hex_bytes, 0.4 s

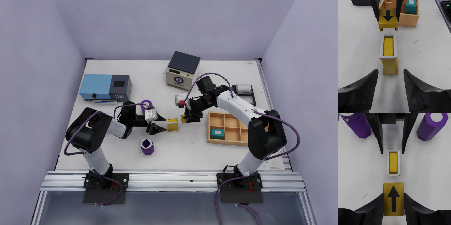R 78 851 426, -71 70 -8, -11 0 99, 38. L -32 897 411, 98 19 9, 9 0 -100, 52. Camera 957, -1 88 47, 100 1 0

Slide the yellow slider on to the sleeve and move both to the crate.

8097FA80280E80C7F6FFF7D37EB86B8107F67EF648
